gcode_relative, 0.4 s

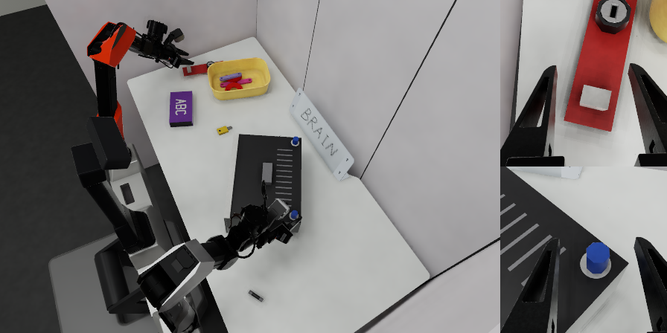R 396 -246 172, 91 23 -34, 25 -97 0, 50. L 386 562 78, 79 2 -61, 3 -100 1, 50. Camera 107 -571 1157, 23 45 -86, 90 -45 0

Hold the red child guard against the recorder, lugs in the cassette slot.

T1 G91 G1 X0.0 Y0.0 Z0.0 A0.0 B0.0 C0.0 S50.0
T2 G91 G1 X-1.6 Y4.9 Z-8.4 A0.4 B0.3 C0.5 S50.3
